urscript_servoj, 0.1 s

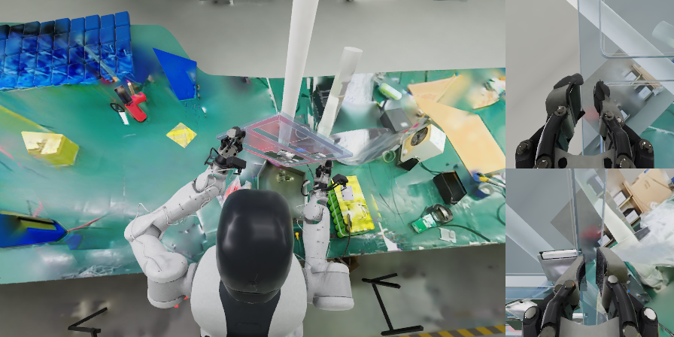R joints -88 -86 95 -101 -44 -3 -12, 530 -324 280, 94 -18 27, 5 -74 -67, 12. L joints 42 -51 -37 -109 99 29 -4, 520 59 518, 68 -48 55, 4 -73 -68, 12. Camera 2 -17 1330, 41 2 -91, 4 -100 -1
servoj([-1.5303, -1.4970, 1.6600, -1.7689, -0.7597, -0.0562, -0.2037]) # right
rq_move(229) # right
servoj([0.7330, -0.8972, -0.6519, -1.8997, 1.7203, 0.5134, -0.0676]) # left
rq_move(229) # left

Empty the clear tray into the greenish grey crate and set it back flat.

servoj([-1.5433, -1.5309, 1.6492, -1.6922, -0.7967, -0.1700, -0.3918]) # right
rq_move(255) # right
servoj([0.7976, -0.8751, -0.6453, -1.8995, 1.7680, 0.6134, 0.0860]) # left
rq_move(255) # left
